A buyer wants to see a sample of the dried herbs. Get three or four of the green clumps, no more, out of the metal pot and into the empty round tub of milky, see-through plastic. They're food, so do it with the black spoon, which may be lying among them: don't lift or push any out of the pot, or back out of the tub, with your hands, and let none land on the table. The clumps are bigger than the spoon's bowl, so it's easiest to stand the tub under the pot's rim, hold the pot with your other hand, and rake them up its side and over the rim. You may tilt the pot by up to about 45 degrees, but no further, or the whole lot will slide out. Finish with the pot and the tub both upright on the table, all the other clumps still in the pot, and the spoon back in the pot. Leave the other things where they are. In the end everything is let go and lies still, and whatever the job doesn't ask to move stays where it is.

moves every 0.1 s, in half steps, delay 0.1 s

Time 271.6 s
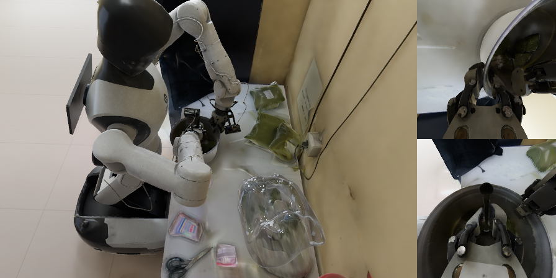C554 R486762454517552584598495483014e488682340 L512771452484597482411478460007e486642495

R479516507500498500490
R473506509
R465502506
R460502507e510490529
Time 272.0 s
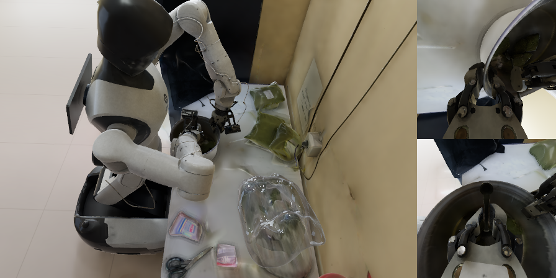C554 R482764455517552584598495483014e490682345 L512771452484597482411478460007e486642495

R469504499497498502490e509480527
R478506490492498502490
R501506481489500501490
R508506474489500501490
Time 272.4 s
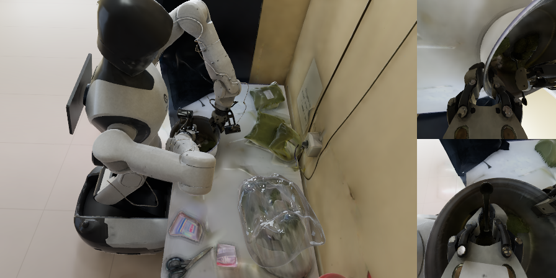C554 R478765453515556582599496484014e490679347 L512771452484597482411478460007e486642495

R517506474489500501490
R513506479489500501490e495468503
R513504483493500499490e496472505
R506502490
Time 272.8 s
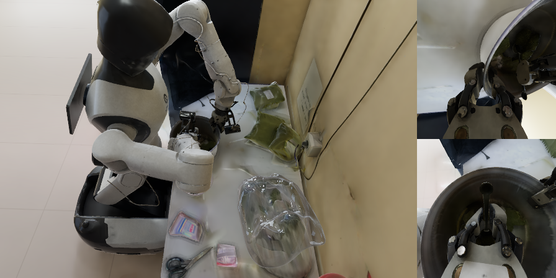C554 R481766449515561578599496485014e489675346 L512771452484597482411478460007e486642495

R507502492496500500490
R508502491
R509502488496500500490
R508504486493502499490
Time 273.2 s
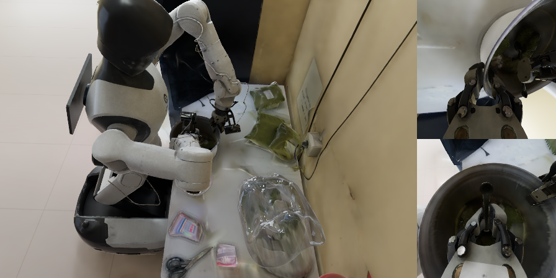C554 R482766448514563577599496485014e489673346 L512771452484597482411478460007e486642495

R509504488493502499490
R503502494
hold
hold
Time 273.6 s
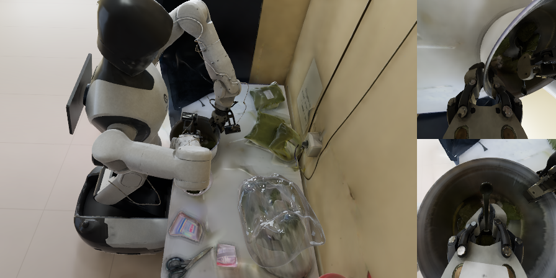C554 R483767446515565574599495484014e488671346 L512771452484597482411478460007e486642495

hold
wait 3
R505502488497498502490
R508506474492496502490
R513510474478498501490
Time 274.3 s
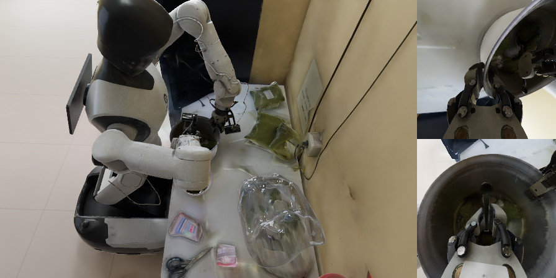C554 R483768443512568572599497486014e487669347 L512771452484597482411478460007e486642495

R506514483465500504490
R502500499464498502490
R500488504464496502490
R499468510467490503490
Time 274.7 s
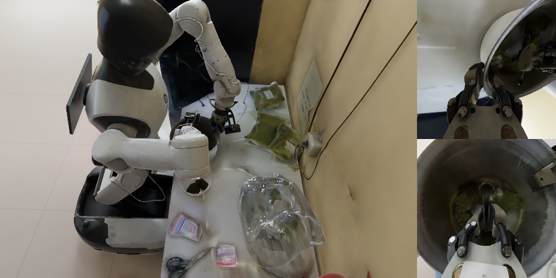C554 R483769440509585551599497487014e486661353 L512771452484597482411478460007e486642495

R498454513471486502490
R498444513478476498490
R494440513482468497490
R500462509491480496490
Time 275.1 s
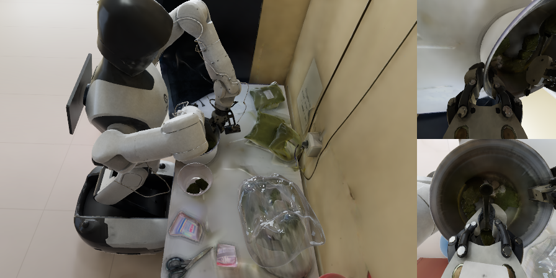C554 R482760442501593537600498501014e483652360 L512771452484597482411478460007e486642495

R505486509498494497490
hold
hold
hold
